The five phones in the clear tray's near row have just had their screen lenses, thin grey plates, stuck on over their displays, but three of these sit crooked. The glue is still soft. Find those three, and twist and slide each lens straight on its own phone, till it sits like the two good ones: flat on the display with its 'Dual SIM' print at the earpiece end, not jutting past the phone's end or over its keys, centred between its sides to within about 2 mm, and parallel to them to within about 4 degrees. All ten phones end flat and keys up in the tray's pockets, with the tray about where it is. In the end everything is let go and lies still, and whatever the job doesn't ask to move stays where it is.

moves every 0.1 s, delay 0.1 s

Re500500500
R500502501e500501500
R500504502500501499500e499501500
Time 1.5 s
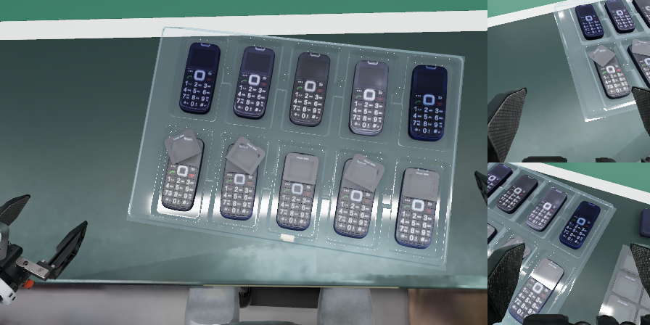C580 R564632270467558574592505538083e568630208 L429634255534559574592495462082e428630190

R500506504e498502500
R499507506500501497500e498502500
R498509507500501496500e497503500
R498511508500501496500e497504500
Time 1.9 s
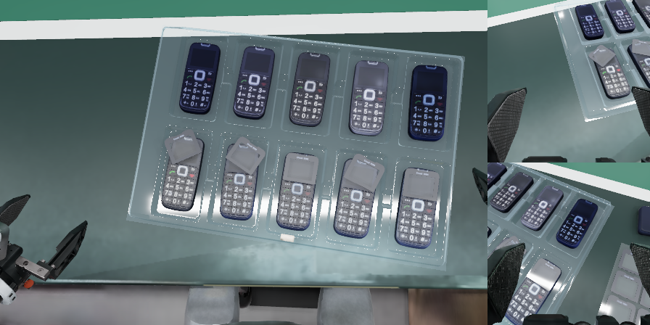C580 R565635271470559575593503536083e567631208 L429634255534559574592495462082e428630190

R496512509501501496500e496505500
R496512510501501496500e495505500
R495513511502501495500e495506500
R493513512502502495500e494506500
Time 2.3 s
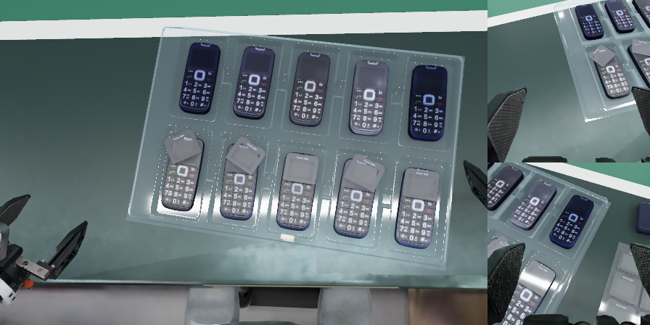C580 R564639274474561575594499533083e566633208 L429634255534559574592495462082e428630190

R492513513503502495500e494506500
R490513513503502495500e493506500
R489512513504502495500e493507500
R487511514504503496500e492507500
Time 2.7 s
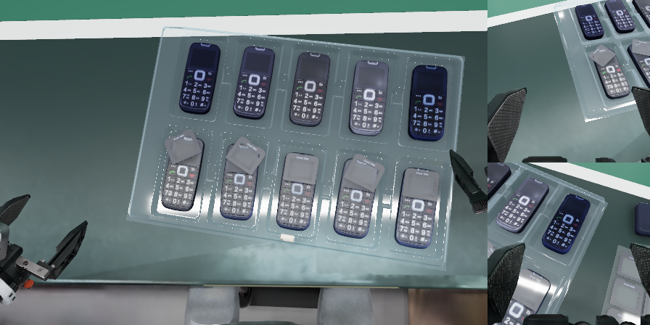C580 R563645278481561577596493529083e563635208 L429634255534559574592495462082e428630190

R485510514505503497500e492507500
R484510514506503497500e491507499
R482507513507503498500e490507499
R481507512506505498500e490507499
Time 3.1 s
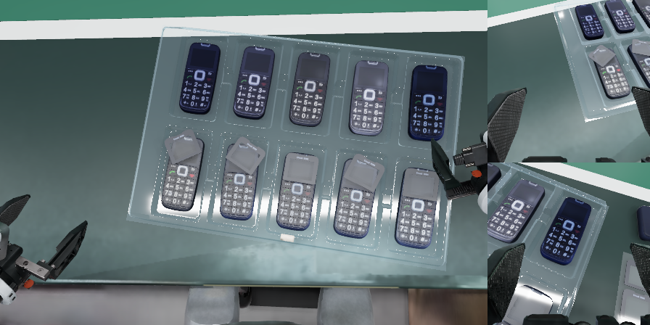C580 R559650283488558581597488523083e560637207 L429634255534559574592495462082e428630190

R480505511506505499500e490507500
R478504510506506500500e490507500
R478502509507506501500e489507500
R477501507507507502500e489507499
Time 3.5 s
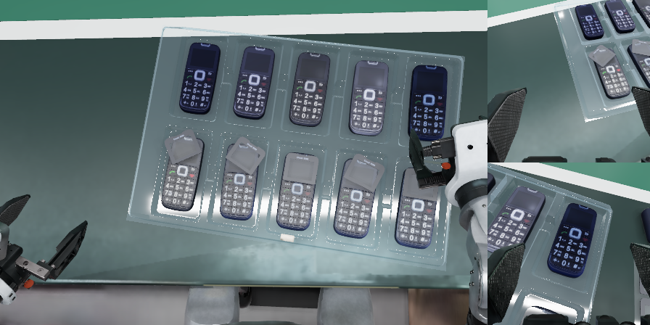C580 R554653286496554584598486514083e557640207 L429634255534559574592495462082e428630190

R477500506506508503500e488507499
R477500503506508503500e489506500
R477500501505508504500e488506499
R477498500505509505500e488506499
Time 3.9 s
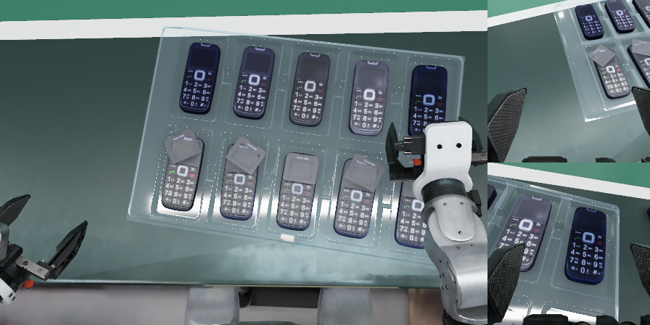C580 R548655287505550587599487502083e553642207 L429634255534559574592495462082e428630190

R478499497503509505500e488505500
R478499495502509505500e489505500
R479499493501509506500e489505500
R480500491500510506500e488504500
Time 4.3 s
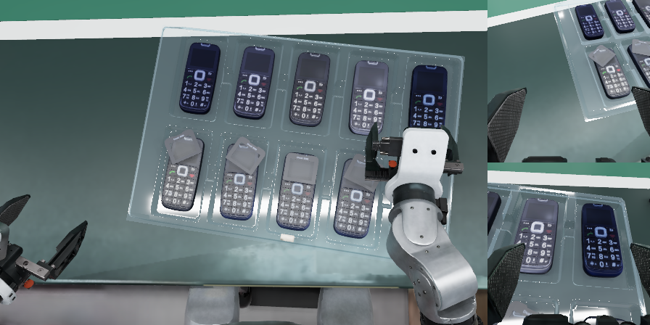C580 R543657286514549586599491489083e549644206 L429634255534559574592495462082e428630190

R481500490500510506500e488504499
R481500488499509506500e489504499
R482500487498508506500e489503499
R482500486497508506500e490503500
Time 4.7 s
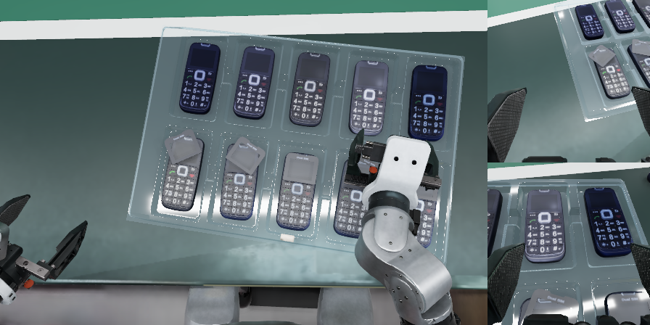C580 R539658282523552582597495476083e545645206 L429634255534559574592495462082e428630190

R483500486497507506500e490503500
R484500486497506505500e490502500
R485500486497506505500e491502500
R486500487496505504500e491502500
